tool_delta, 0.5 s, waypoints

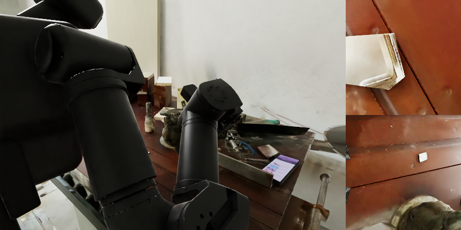R 39 385 588, -36 82 44, 77 0 64, 36. L -331 426 849, 20 98 7, 33 0 -94, 85. Camera 478, 0 39 92, 100 0 0

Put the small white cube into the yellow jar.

R500500500500500500501 L607642535476542548501
